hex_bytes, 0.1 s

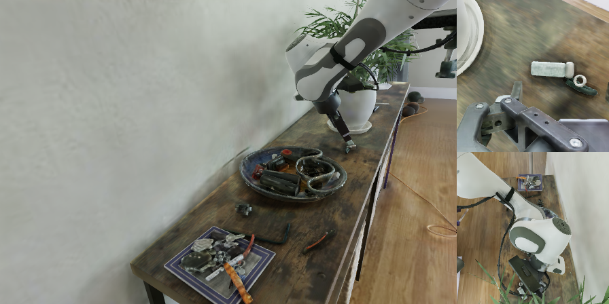R 354 363 849, 52 85 10, -2 13 -99, 88. Camera 421, -3 43 90, 100 7 0

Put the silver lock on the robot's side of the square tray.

8077FC8018017FF7F9002
